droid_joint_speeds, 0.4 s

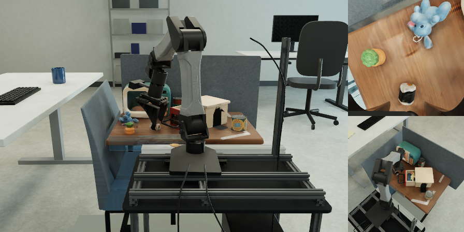R joints 23 97 66 -50 -14 -44, 272 129 42, 5 28 -96, 93 -36 -6, 66. Camera -918 75 402, 96 -1 -28, -1 -100 0

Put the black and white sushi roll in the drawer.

[0.02, 0.06, -0.08, 0.16, 0.01, 0.03, 0.09]
